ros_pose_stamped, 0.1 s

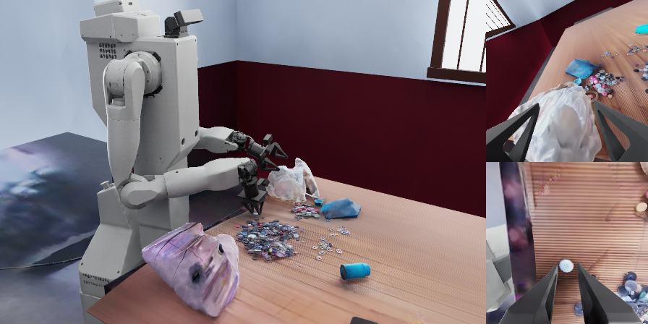R 396 57 6, 11 25 -96, 97 -26 4, 34. L 447 244 160, 94 -1 -35, -13 -94 -31, 89. Camera 966 -1655 880, -32 88 -34, 94 34 0
right_pose: {position: {x: 0.3961, y: 0.0571, z: 0.0055}, orientation: {x: -0.784, y: -0.605, z: -0.120, w: 0.067}}
right_gripper: {position: 0.0335}
left_pose: {position: {x: 0.4471, y: 0.2444, z: 0.1598}, orientation: {x: -0.807, y: 0.145, z: -0.565, w: 0.093}}
left_gripper: {position: 0.0891}

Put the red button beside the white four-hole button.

right_pose: {position: {x: 0.3951, y: 0.0582, z: 0.0145}, orientation: {x: -0.785, y: -0.604, z: -0.119, w: 0.070}}
right_gripper: {position: 0.0337}
